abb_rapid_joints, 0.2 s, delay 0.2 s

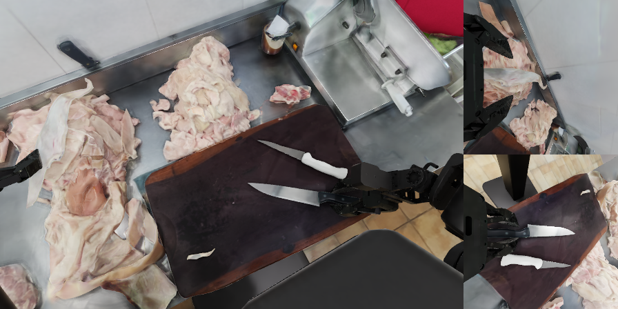R joints 64 -50 -30 -157 -13 55 37, 190 -268 67, 24 35 -91, 82 -57 -1, 31. L joints -27 35 8 -97 -6 57 -64, 601 378 216, 68 -42 -60, -54 -84 -2, 95. Camera 173 46 807, 32 -15 -94, -42 -91 0
T_ROB_R: MoveAbsJ [64.0,-49.9,-30.3,-156.5,-12.9,55.3,37.2], vmax, fine, tool0;
T_ROB_R: g_MoveTo 31.2;
T_ROB_L: MoveAbsJ [-27.3,35.2,7.6,-97.2,-5.6,56.7,-63.7], vmax, fine, tool0;
T_ROB_L: g_MoveTo 94.6;

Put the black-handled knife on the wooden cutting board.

T_ROB_R: MoveAbsJ [63.7,-50.2,-29.3,-155.8,-12.8,54.8,36.5], vmax, fine, tool0;
T_ROB_R: g_MoveTo 0.0;
